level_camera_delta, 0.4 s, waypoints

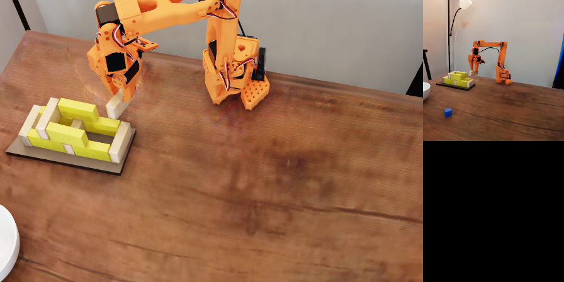R -133 616 474, -3 100 0, -88 -3 48, 14. Camera 700, 0 84 54, 100 0 0

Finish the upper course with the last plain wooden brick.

R469501460501470499486
